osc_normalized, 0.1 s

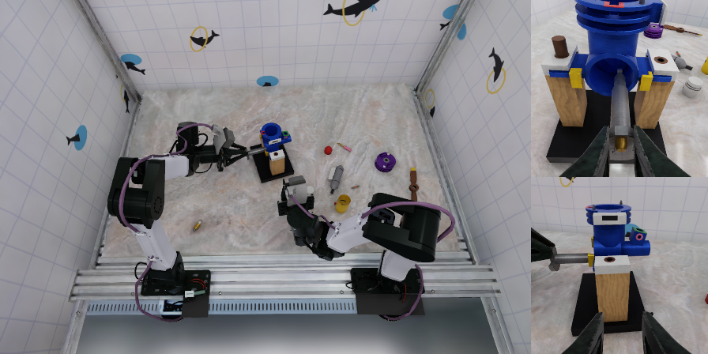R 261 -32 138, 98 19 -10, 19 -98 1, 26. L 386 109 122, 25 -93 -28, -96 -28 7, 16. Camera -174 2 945, 49 4 -87, 0 -100 -4

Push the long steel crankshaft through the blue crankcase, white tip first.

[0.000, 0.000, 0.000, 0.000, 0.000, 0.000, 0.45, 0.004, -0.001, 0.005, -0.004, -0.008, 0.001, 1.00]
